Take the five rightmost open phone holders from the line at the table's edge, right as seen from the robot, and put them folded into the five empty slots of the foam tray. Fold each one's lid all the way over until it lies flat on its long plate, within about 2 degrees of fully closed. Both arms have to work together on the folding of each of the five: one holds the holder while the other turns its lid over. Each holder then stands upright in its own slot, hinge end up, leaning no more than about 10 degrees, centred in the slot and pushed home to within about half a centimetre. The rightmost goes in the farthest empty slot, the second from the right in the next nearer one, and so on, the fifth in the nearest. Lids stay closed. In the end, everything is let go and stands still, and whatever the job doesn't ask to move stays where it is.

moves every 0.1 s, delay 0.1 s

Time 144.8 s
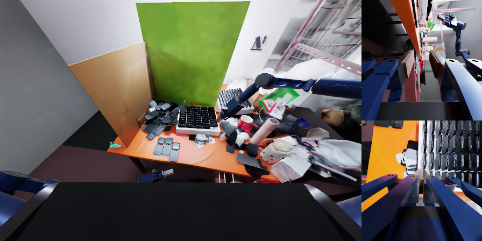C547 R564633373457590501508503600000 L487668300594499534500400498030 E500547

L498502499
hold
hold
hold
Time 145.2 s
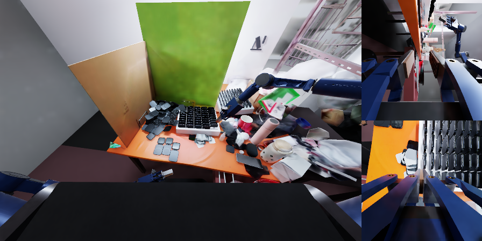C547 R564633373457590501508503600000 L486668299594499534499400500030 E500547

hold
R498502499
R492506497500500498500
R483511493500501496500
R473515490500501496500
R466517487500501496500
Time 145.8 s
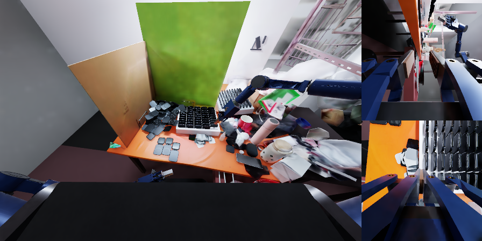C547 R558637370461592501511503599000 L486668299594499534499400500030 E500547

R461518484502501495500
R456517481503501496500
R451515479504501498500
R448513477505500499500
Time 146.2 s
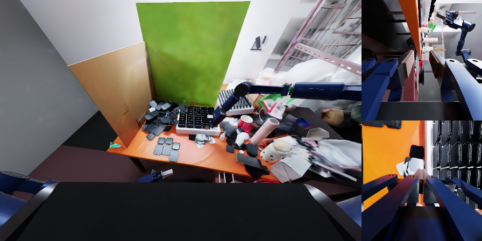C547 R540645363467594507515498599000 L486668299594499534499400500030 E500547

R447510474505499500500
R448507473505500502500
R450504473505499504500
R456502474504498504500
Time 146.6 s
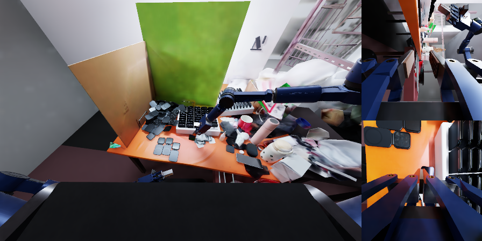C547 R518648353465592515516491598000 L486668299594499534499400500030 E500547

R464501476502499504500
R473500480501499503500
R484499489
R494499496
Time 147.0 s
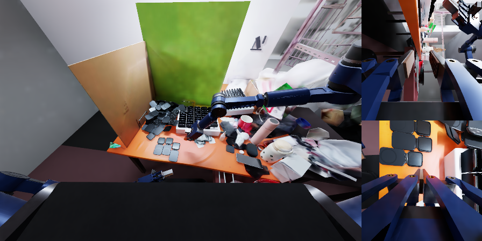C547 R506648345461590516515489598000 L486668299594499534499400500030 E500547

hold
hold
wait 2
R496504503
R487515512
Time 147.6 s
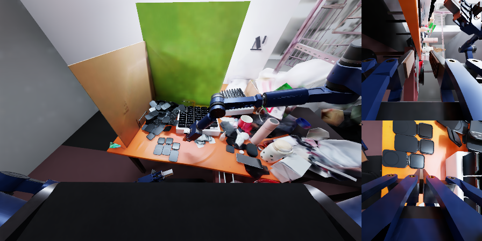C547 R505648345461590517515489598000 L486668299594499534499400500030 E500547

R477527520500501501500
R470534521
R470537518
R475532512500501499500
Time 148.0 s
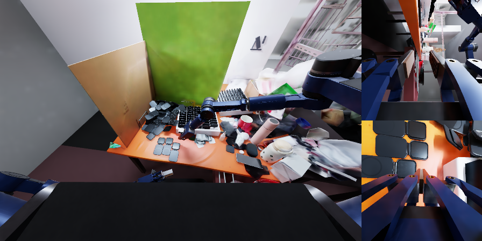C547 R494661355460590518516488598000 L486668299594499534499400500030 E500547

R485521506
R493509500
R498502499
hold
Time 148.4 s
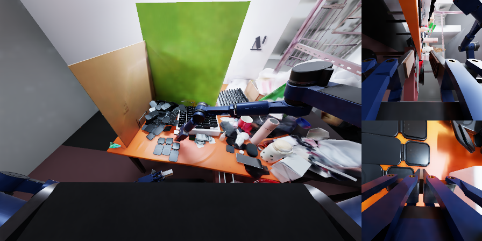C547 R489667356461590518517488598000 L486668299594499534499400500030 E500547

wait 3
R500501500
R500502499
R500502499
R501502500
R501502500
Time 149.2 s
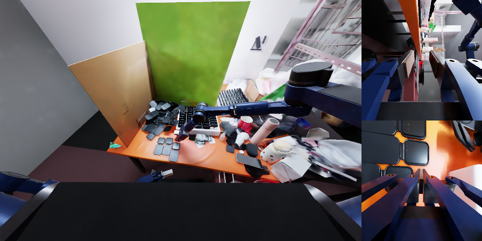C547 R490668356461590518517488598000 L486668299594499534499400500030 E500547

R500502500
R500502500
R500502500
hold
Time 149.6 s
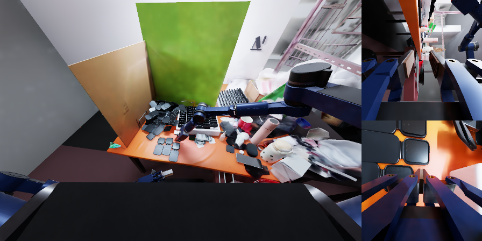C547 R490668356461590518517488598000 L486668299594499534499400500030 E500547

R500502500
hold
R500501500
R500502500
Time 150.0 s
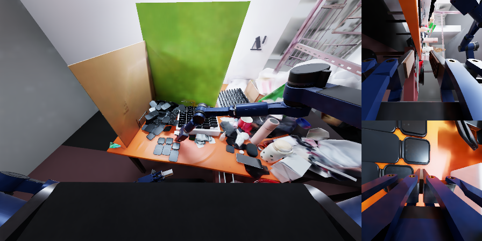C547 R490669356461590518517488598000 L486668299594499534499400500030 E500547

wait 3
R500499500
R501498500
hold
R499499495
R498499490
R498499489
R498500489
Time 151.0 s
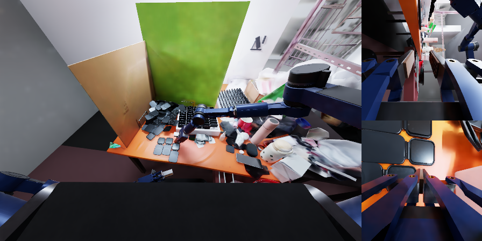C547 R489669352460590518517489598000 L486668299594499534499400500030 E500547

R498500489
R498500489
R498500489
R498500489
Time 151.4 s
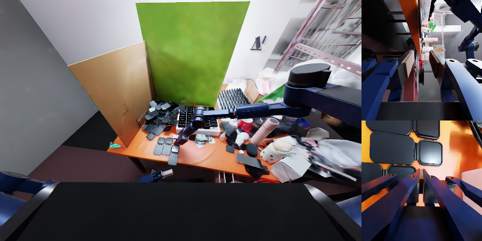C547 R488669348461590518517488598000 L486668299594499534499400500030 E500547

R498500489
R498500489
R498500489
R498500489
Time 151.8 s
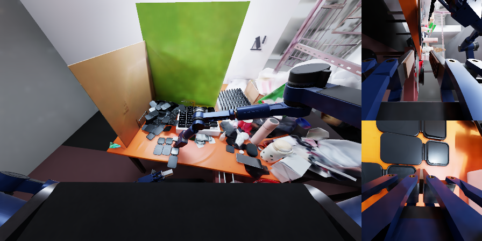C547 R488669343461590518518488598000 L486668299594499534499400500030 E500547

R499494494
R500488499
R512478498
R524471495
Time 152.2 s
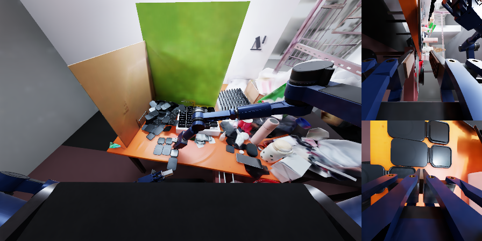C547 R489663340461590517517488598000 L486668299594499534499400500030 E500547

R528468496500499500500
R528468495
R528468495501499500500
R528468496
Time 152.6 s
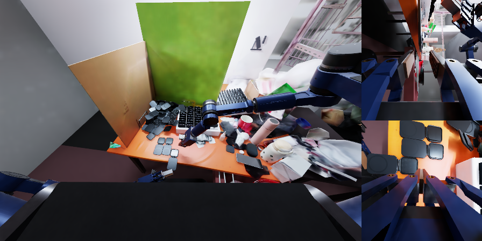C547 R501650337460590517515488598000 L486668299594499534499400500030 E500547

R516482499
R504495502
hold
hold
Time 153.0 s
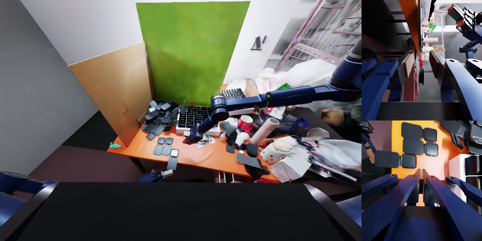C547 R505645337460590518515488598000 L486668299594499534499400500030 E500547

R499494499499498502538 L502500505500499500500
R497488498499497503538 L505499509500498500500
R499492500499498502531 L503500506
R499492499499498502511 L503500506500499500500
R498488499499498502500 L505500510500498500500
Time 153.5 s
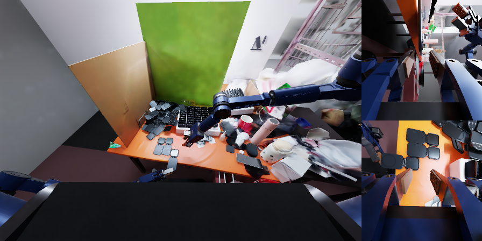C547 R504641336457589514511490599037 L487669302593499536499400501030 E500547

R498492500 L503499507
R498492499499498502500 L501499501500500500471
R497488498499496503500 L500500500500500500471
R499492500 L500500500500500500483
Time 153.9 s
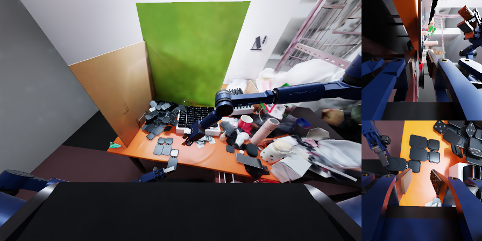C547 R503637335453588510507492599037 L488669304593500537499400501003 E500547

R499492500499499502500
R497488498499497503500
R499492499
R499491500499498501500
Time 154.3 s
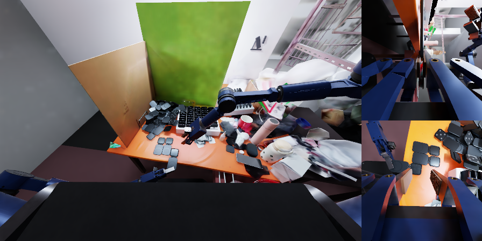C547 R503633335451587508505493600037 L488669304593500537499400501003 E500547

R497488499499497502500
R498492500
R498491499499498502500 L501495500
R497487498499497503500 L503490500
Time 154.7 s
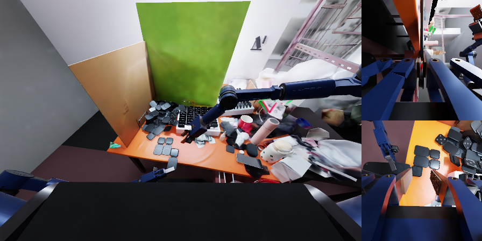C547 R501629333448585504500495600037 L489668304593500537499400500003 E500547

R498486499499497503500 L503488501508499501498
R498486499498497503500 L502489503516499503498
R497486498498497503500 L502490502517500503498
R497486499499496503500 L502489502518500503498
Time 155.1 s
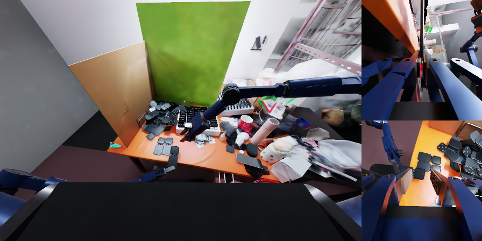C547 R500623332444583500495497600037 L489663305593496538503402481003 E500547

R497486499499496503500 L502489502518500503498
R497486499499497503500 L502489502517500503498
R497486498499497503500 L503489503517500503498
R497486498499497503500 L503488503518500503498
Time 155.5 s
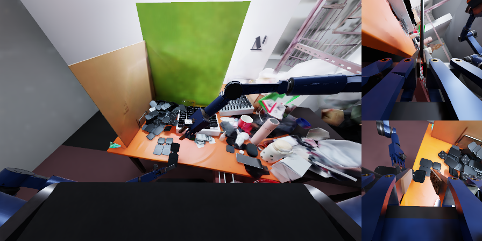C547 R498616331440580495489498599037 L490658306593490536508411455003 E500547

R497486498499497503500 L502489502518499503498
R497486498498497503500 L502489502517499503498
R497485499498497503500 L502489502517500503498
R497486499499496503500 L502488503518500503498
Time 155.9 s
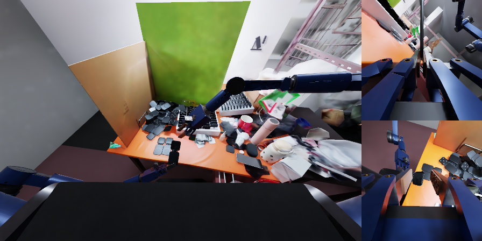C547 R497610330436577490484500599037 L492653307593485533513428432003 E500547

R497486498499496503500 L502489503518500503498
R497486498499497503500 L502489502517500503498
R499492499 L503489502517500503498
R500498500 L502489503518500503498
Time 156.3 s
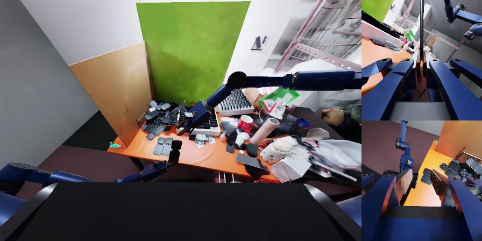C547 R496605330434574486480500598037 L492648308594481529516450415003 E500547

L502489503518500503498
L502488502517500503498
L502488502517499503498
L502489503518499503498
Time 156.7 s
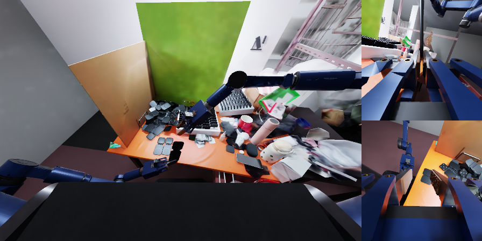C547 R496605330434574486480500598037 L493643309595478524519476405003 E500547

R500504496 L502491502515500503498
R500507491 L501492502512500502498
R499508489 L501492502512500502498
R499505494 L501496501507500501498
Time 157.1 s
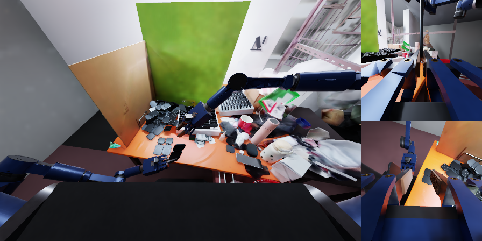C547 R496607327434574486480500598037 L494639310595477520520498402003 E500547

R500504492
R501505488
R501505487
R501505487
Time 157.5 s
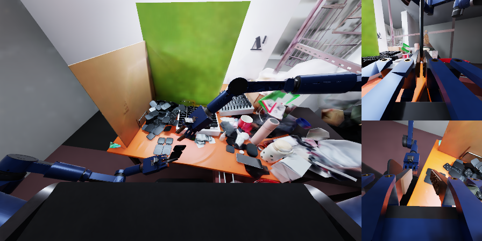C547 R496609323434574486480500598037 L494639310595477519520500402003 E500547

R501505489
R501504489
R502503488
R502504488
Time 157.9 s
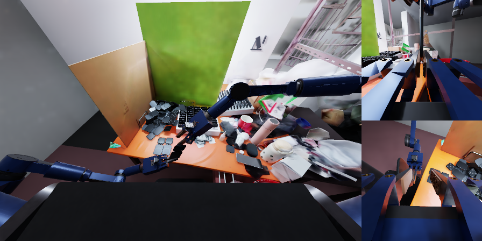C547 R497610317434574486480500598037 L494639310595477519520500402003 E500547

R501505487
R501505488
R501505489
R500503493
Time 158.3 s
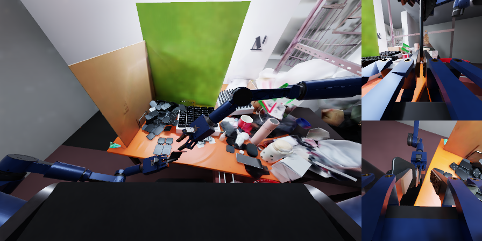C547 R497613312434574486480500598037 L494639310595477519520500402003 E500547

R500504495
R499506494
R499506494
R499506496
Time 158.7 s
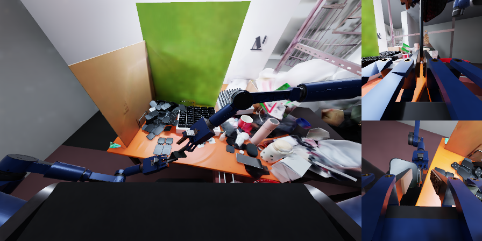C547 R497615311434574487480500598037 L494639310595477519520500402003 E500547

R499506496
R499506496
R499506497
R499505498
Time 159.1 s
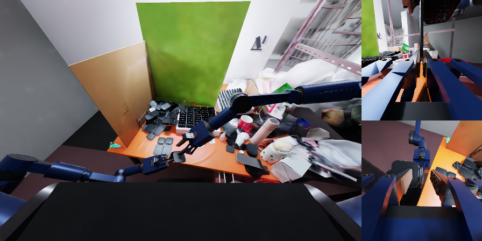C547 R497617309434574487480500598037 L494639310595477519520500402003 E500547

R499505499
R499504499
R499504499
R499504499
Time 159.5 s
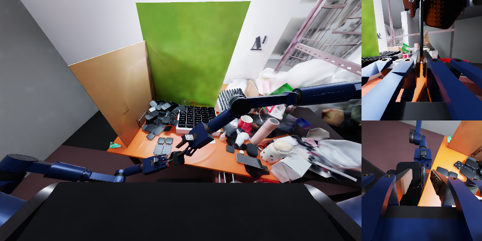C547 R496619308434574486480500598037 L494639310595477519520500402003 E500547

R499503499
R499502499
R499502499
R499503500
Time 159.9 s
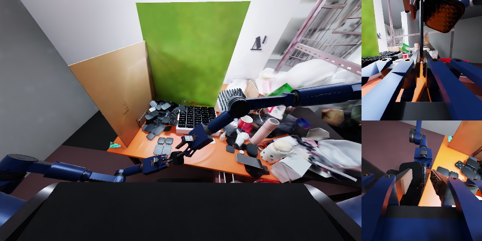C547 R496620308434574486480500598037 L494639310595477519520500402003 E500547

R499503500
R499502499
R500502500
R500502500
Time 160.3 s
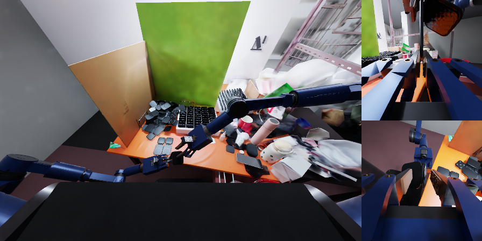C547 R496621308434574486480500598037 L494639310595477519520500402003 E500547

R499502500
R499502500
R499503500
R499503500
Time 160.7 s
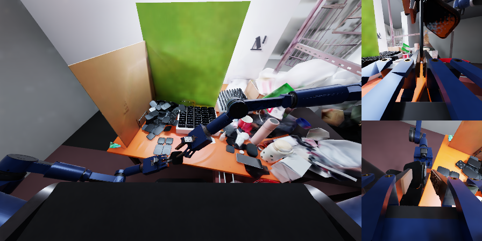C547 R495622308434574486480500598037 L494639310595477519520500402003 E500547

R499502499
hold
R500501500500500500463
R500501500500500500463
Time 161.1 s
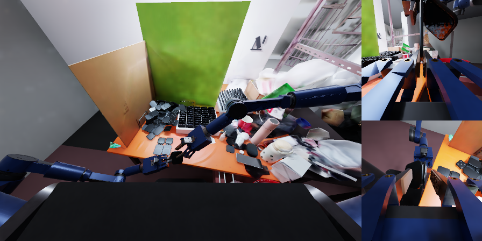C547 R495623308434574486480500598025 L494639310595477519520500402003 E500547

R500500500500500500476
R500500500500500500494
R500500500500500500494
R500500500500500500494
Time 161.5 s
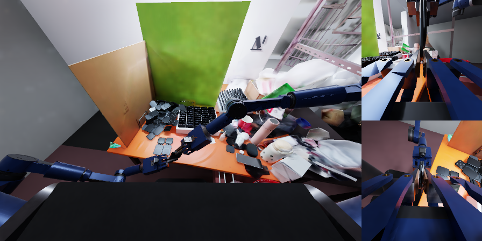C547 R495623309434574487481500598007 L494639310596477519519500402003 E500547

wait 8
L500500500500500500528
L500500500500500500528
L500500500500500500522
L500500500500500500505
hold
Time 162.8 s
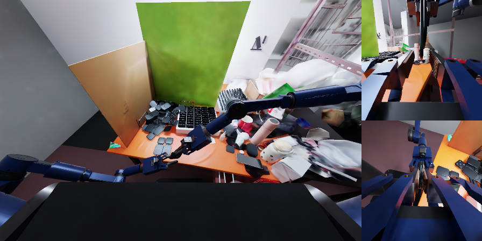C547 R495623309434574487481500598008 L494639310596477519519500402030 E500547

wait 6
R505483501
R510466502
R506477503
R502494502
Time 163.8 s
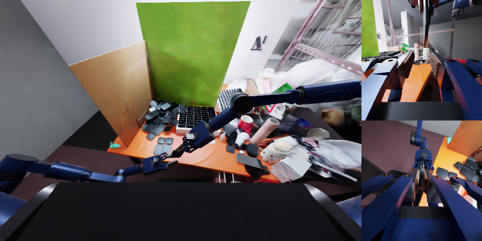C547 R497614309434574487481500598007 L494639310596477519519500402030 E500547

hold
hold
hold
R510504518501502498494
R541515561503507493494
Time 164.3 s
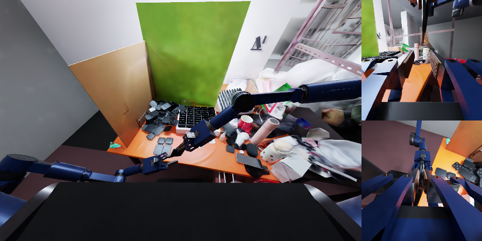C547 R499615311435575488481500598007 L494639310596477519519500402030 E500547

R583524602503513488494
R620526613502516485494
R578514564501510491494
R583510549499510491494
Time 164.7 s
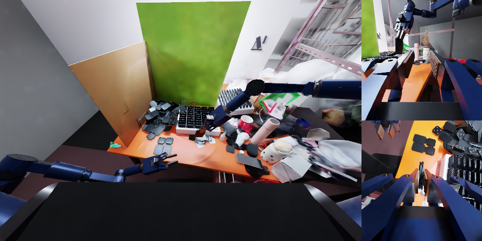C547 R536624349448585501498498600007 L494639310596477519519500402030 E500547

R612512552497511489494
R586506536498510493494
R534501513499504497494
R506500502
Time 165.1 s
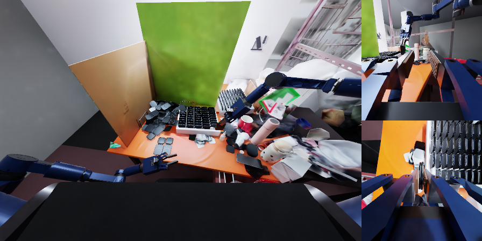C547 R569627363458591503509501600007 L494639310596477519519500402030 E500547

hold
hold
hold
R498506508
R494519525499500501494
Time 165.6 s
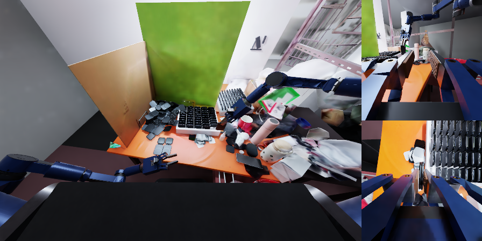C547 R568628365458591503508501600007 L494639310596477519519500402030 E500547

R490530533497500501494
R490526524
R494512509
R498503501
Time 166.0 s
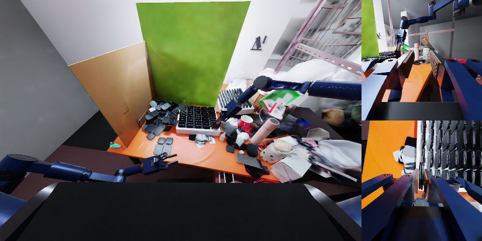C547 R564638374457590500508504600007 L494639310595477519520500402030 E500547

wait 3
R500501500
R500503500
R500504500
R500503500
R500503500
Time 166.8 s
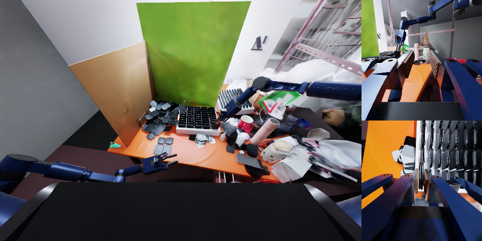C547 R565638375457590500508503600007 L494639310596477519519500402030 E500547

R500503500
R499503500
R500502500
R500503499
